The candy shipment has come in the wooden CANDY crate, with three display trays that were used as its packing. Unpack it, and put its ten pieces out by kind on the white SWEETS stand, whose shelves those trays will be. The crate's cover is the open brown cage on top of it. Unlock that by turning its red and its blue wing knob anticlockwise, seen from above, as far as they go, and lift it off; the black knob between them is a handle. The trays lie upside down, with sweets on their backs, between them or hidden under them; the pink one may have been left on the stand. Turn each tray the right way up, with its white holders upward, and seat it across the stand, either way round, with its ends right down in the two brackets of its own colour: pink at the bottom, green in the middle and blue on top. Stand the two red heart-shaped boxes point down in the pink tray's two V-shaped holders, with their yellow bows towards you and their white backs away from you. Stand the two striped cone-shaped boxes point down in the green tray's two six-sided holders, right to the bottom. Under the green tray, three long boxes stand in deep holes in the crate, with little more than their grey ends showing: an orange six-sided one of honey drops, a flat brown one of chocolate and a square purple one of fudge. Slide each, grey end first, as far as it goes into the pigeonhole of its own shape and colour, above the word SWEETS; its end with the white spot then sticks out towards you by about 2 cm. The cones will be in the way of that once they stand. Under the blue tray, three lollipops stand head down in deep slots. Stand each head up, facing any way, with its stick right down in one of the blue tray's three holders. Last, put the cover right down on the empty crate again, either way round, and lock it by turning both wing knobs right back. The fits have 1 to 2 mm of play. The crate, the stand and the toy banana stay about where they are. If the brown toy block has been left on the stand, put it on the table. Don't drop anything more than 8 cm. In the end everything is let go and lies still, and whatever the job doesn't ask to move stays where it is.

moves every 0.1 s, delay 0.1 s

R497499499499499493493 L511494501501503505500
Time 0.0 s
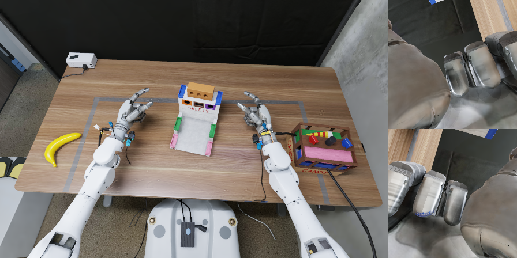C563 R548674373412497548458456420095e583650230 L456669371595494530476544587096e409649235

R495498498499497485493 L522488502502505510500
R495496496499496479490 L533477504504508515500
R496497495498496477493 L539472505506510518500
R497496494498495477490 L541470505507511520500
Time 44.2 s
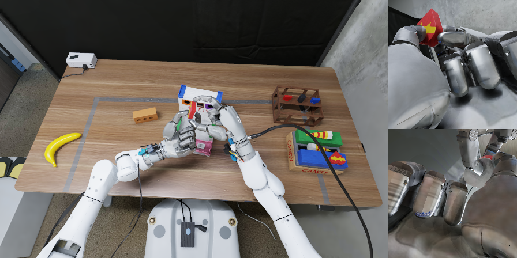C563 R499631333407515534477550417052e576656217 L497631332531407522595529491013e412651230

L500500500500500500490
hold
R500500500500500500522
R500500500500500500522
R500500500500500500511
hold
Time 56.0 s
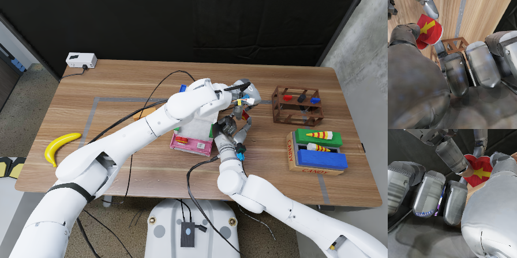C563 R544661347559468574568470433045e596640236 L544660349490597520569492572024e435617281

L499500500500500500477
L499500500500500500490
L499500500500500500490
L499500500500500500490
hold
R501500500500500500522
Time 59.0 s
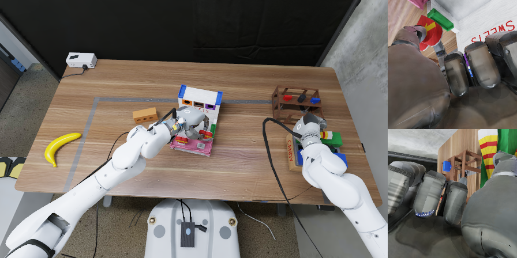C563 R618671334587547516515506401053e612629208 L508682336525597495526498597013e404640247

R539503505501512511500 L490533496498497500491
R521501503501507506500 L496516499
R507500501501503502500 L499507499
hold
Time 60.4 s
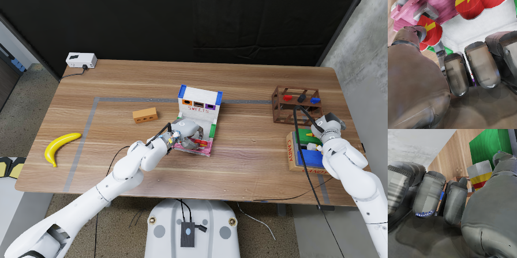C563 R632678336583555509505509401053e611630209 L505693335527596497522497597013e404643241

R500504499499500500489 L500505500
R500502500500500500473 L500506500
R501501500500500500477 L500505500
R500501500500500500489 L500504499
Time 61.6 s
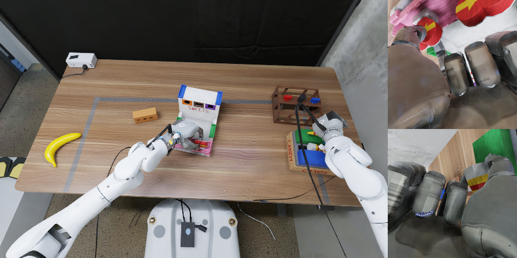C563 R629672335583555509506507400031e611629210 L505695335527596497522497597013e404643241

R447487511501492500490
R436500510501491500490
R435506510501492500490
R438520509500492501490e489512515
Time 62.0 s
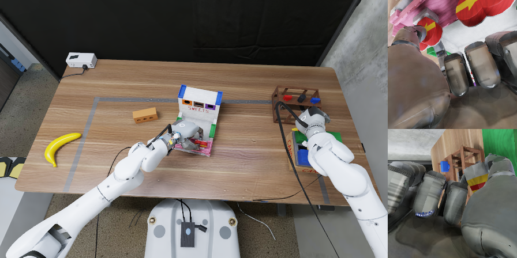C563 R608672339582555517516508402031e609632214 L505695335527596497522497597013e404643241

R442528509500492501490e487513513
R447537507500493500490
R449543506500493500490
R454544504500494501490
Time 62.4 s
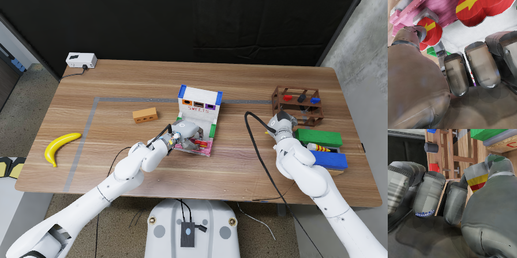C563 R587685343580554526525508404031e603639218 L505696335527596497522497597013e404643241

R458542504500495501490
R474536502
R488532501
R498522501
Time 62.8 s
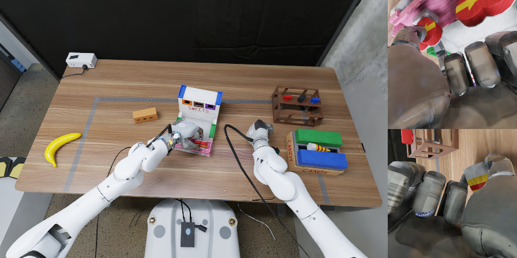C563 R576700344578555529530509405031e596645220 L505696335527596497522497597013e404643241

R499515500
R500506501500500500520
R500501501500500500520
R500499502500500500511
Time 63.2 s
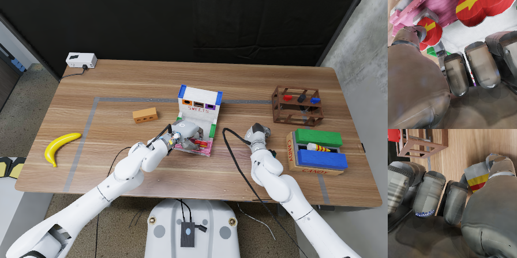C563 R576704344578555529529508405044e594646220 L505696335527596497522497597013e404643241

hold
hold
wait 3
R496492498 L500500500500500500522
R492484496 L500499500500500500522
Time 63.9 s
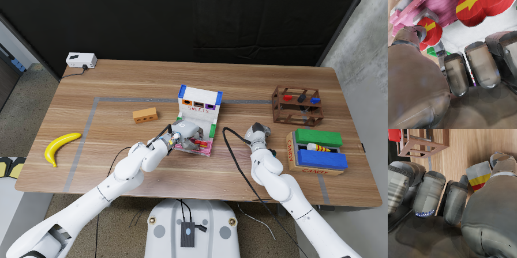C563 R575704343578555528529507405045e595646220 L505696335527596497522497597014e404643241

R498469496500501503500 L500499500500500500514
R507460494500502506500 L500495504
R530453496500505510500 L500495504
R545454495498507513500 L500495504
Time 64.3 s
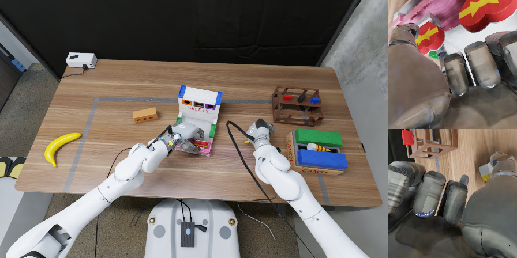C563 R576691341573564525526509404045e599642218 L505697334526596496523498597029e404643241

R557453495498509514500 L500496502
R557453495498509515500 L501498501
R561463495497509516509e524471489
R567471495497511518509e521473491
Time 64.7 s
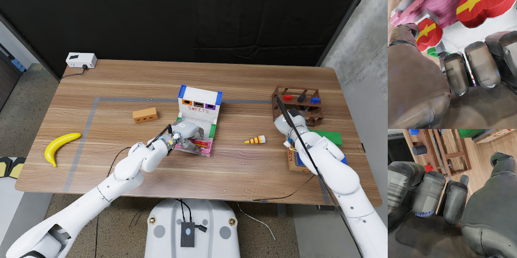C563 R596674338557581515513509401049e609632214 L505696334526596497522497597029e404643241

R570487494496512519509
R569499494495512520506
R563511494495511519509
R557513498497511518507
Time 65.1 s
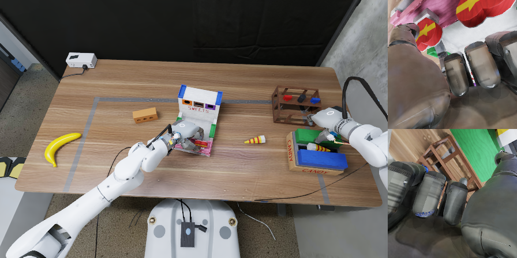C563 R621673335532595502496504400061e614625214 L505696335527596497522497597029e404643241

R542511499498508514507
R532507500498506510505
R516502502499503505500
R507498502
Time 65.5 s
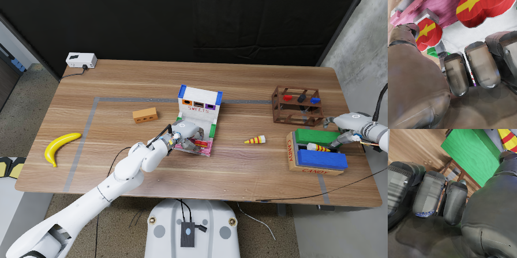C563 R634678334517598497487499401067e615623218 L505696334526596497522497597029e404643241

R500497502
hold
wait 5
R502506500 L498491500
R503512501 L497481501
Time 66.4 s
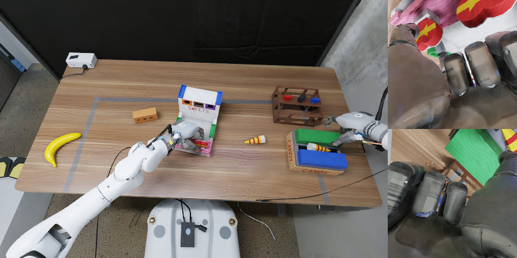C563 R634677335517598498488500401067e615623219 L505695334526596497522497597029e404643241

R503518499 L503469501500499495500
R502519499 L508464501499499490500
R501515499 L518469498499499483508
R500511499 L526475497498499478508
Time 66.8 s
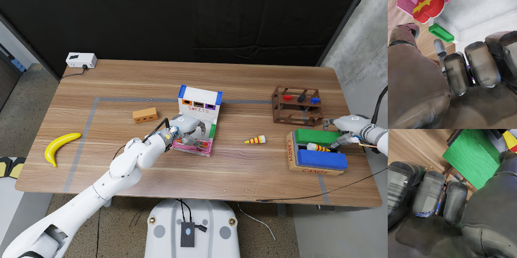C563 R635684334517598498488500401067e614623220 L509681336540592497520494598032e404643240

R500506500501500500493 L527479495497499476510
R500504499500500500493 L523477497497498475507
R500503498499500500474 L517473498497497475509
R500502499500500500477 L514473498497498475507
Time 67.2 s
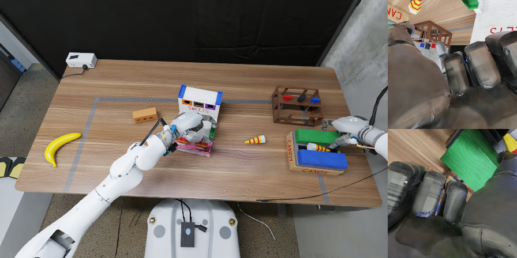C563 R635685335518598498488501401052e614624220 L518670335569572495516491598044e408647236

R500501499500501500489 L509471499497498475509
R500501499500501500489 L504470501497498476507
R500501499500500500489 L498469501497498476509
L494469502497498475507
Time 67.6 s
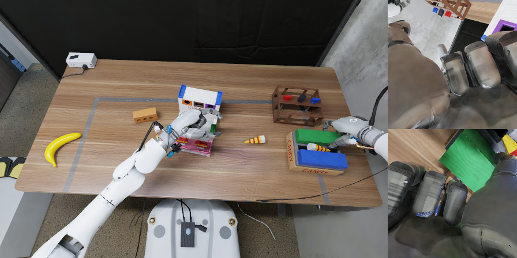C563 R635685335518598499488501401052e614624219 L520656335590543495510490599055e413651233

R500491500 L488470503497498475509
R500482500 L485471503497498475507
R500471501 L491475503498498478507
R501467501 L499480503498498481505
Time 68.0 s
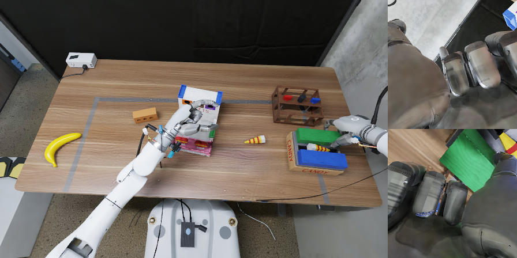C563 R635679334517598498487500401052e614623219 L515643336599510496505491600065e419653231

R483470503501500505490 L511488501498499489500
R464474504501499511490 L519496500499500495500
R448478504502498516490 L513498499
R442477505503498518490 L504497501
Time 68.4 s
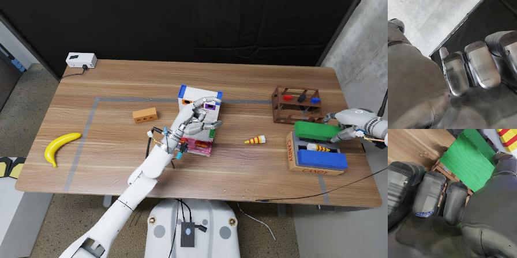C563 R622669335503600499488499401052e614624218 L520641336600500496503493600066e424655231

R437482504503498519490 L500498501
R436488503502498519490
R434495501502498521490
R433499501502498522490
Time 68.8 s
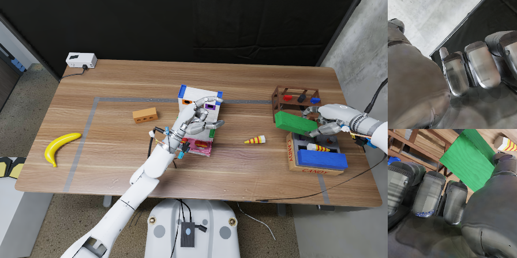C563 R597663337475597503491501400052e608632218 L520640336600500497503493600066e425655232

R433502501502498523490
R433501501502497524490
R435498499502497525490
R437495499502498525490
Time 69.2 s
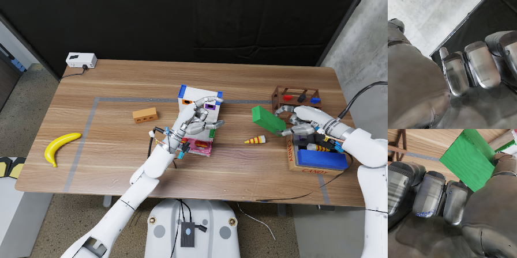C563 R570663338444583505494502400052e599642217 L520640336600499497503493600066e425655232

R442491499502498525490
R446489498502498525490
R453487498502498526490
R457486497502497526490
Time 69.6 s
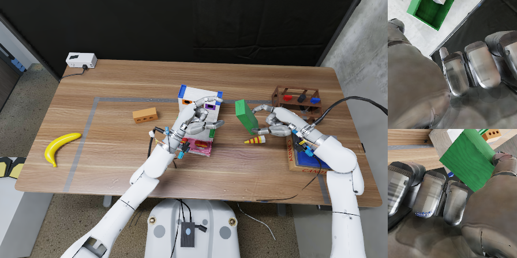C563 R549658338418557506495504400052e587651217 L520640336600499497503493600066e425655232

R464486497502498525490
R468484498503498524490
R476486498502498521490
R481488498501499519490
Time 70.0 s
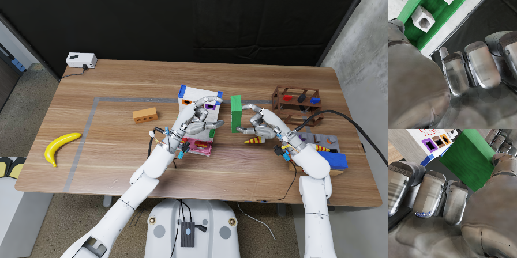C563 R536652337404527505497507400052e577655218 L520640336600499497503493600066e425655232

R490493499501500511490
R496498500500500503490
R501498501
R501497501
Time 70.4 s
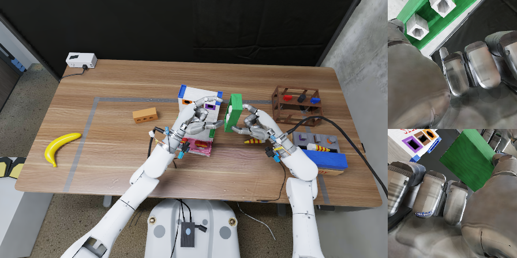C563 R533651336402518505497507400052e573657219 L520640336600499497503493600066e425655232

R501498501
R501498501
R501499501
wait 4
L507500499
L514501499
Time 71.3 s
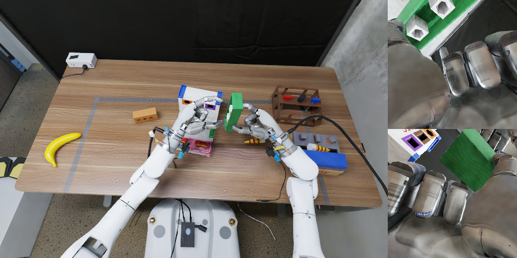C563 R534650337402518505497507400052e573657219 L521640337600500497503493600066e426655232

L520501498
L521501499
L516499499
L512499499
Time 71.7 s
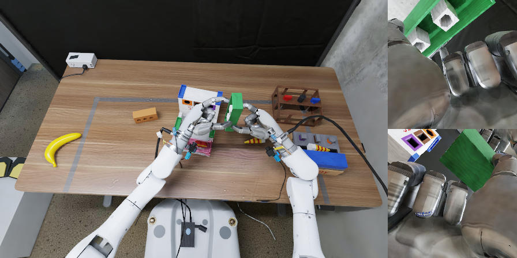C563 R534650337402518505496507400052e573657219 L528640336600500497503493600066e429656233

L506500500499499500494
L503501500499500500494
L502500498500500499474
L502500498500500499476
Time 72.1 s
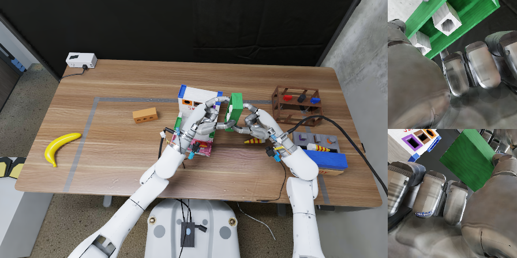C563 R534651337402518505496507400052e573657219 L529640336600499498502493600052e430656233

L501501499499500500489
L501501499499500500489
L500501499500500500489
hold
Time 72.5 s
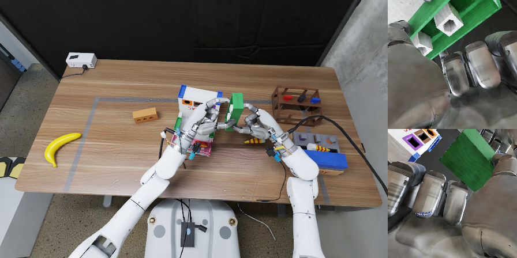C563 R534651337402518505496507400052e573657219 L529640336600499498502493600052e431656233

R500500499500499500521
R500500500500499500521
R500499500500500500511
hold
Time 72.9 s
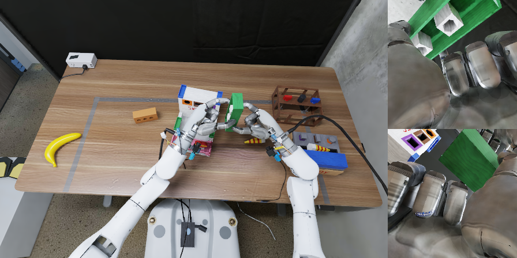C563 R534650337402518505497508400066e573656219 L529640336600499498502493600052e431656233

R510499499
R521498499
R528496501
R528495501
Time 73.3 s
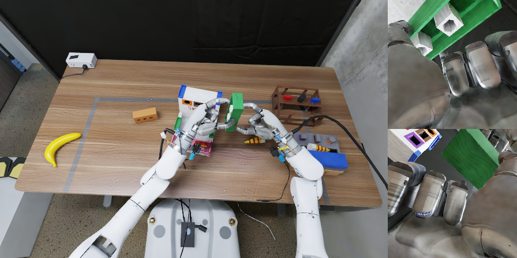C563 R540649336402518504497507400066e576656219 L529640336600499498502493600052e431656233

R518500503500500493500
R509507504499500486500
R508509505498500481500 L507508502500501508490
R512510505498500478500 L513517504501501516490
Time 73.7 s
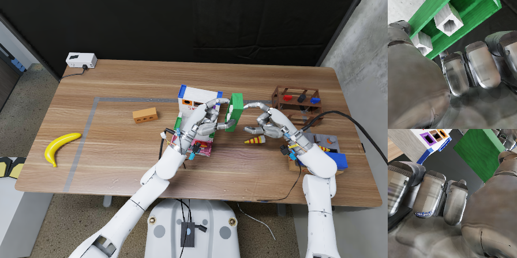C563 R545652337406534503498505400066e582653220 L531643336600504497503494600052e430655233

R518511504498500476500 L514519506503502521490
R522512503498500475500 L512521508503502524490
R528511502498500475500 L506522510503502525490
R532510502498500475500 L502522509504502524490
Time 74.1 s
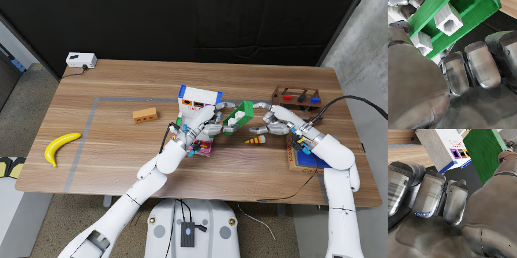C563 R553658338424565501499501400066e592647220 L536655338593537495508493599052e425653238

R538506503498500475500 L497523510504502525490
R541503502498499476500 L494523510503502525490
R547500502498500476500 L487520512503502524490
R551499502498500475500 L483520513504502524490
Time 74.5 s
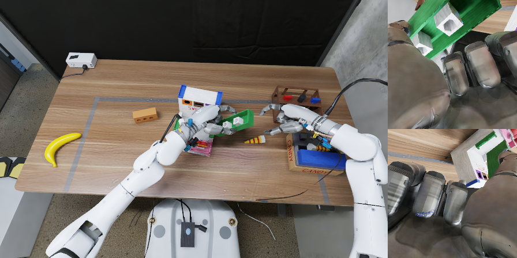C563 R569662338450587496499496400067e602639221 L534667341574567494514494599052e420649244

R555497502498500475500 L477519515504502525490
R557496502498500475500 L474517515503502525490
R561503501498500476491 L469513516504501525490
R561509501498500476491 L465511516504502525490
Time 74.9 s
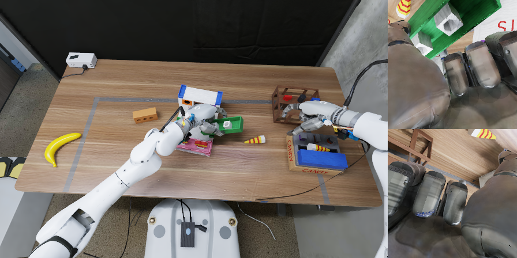C563 R592663338484598493498492400065e610629224 L524678345544590495519496598052e416643252

R560520499497500478492 L461507517504502525490
R557525499497500480495e511479502 L457504519504501525490
R551529499497501483492e508484502 L459503519504501522490
R545529498498500484494 L461505517503502520490
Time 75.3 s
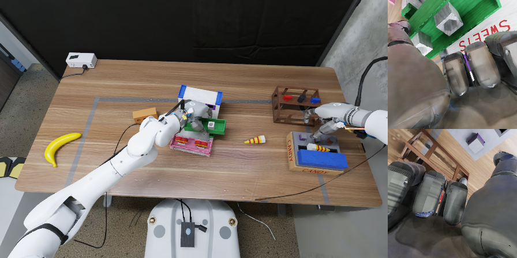C563 R616672337513598488494489401051e614621225 L508684350511599498522500597052e412636259

R532523498498500489494 L475510512502501512490
R523517499498500492500 L490513508502500504490
R512507501500500496500 L499509503
R503501501 L501504500
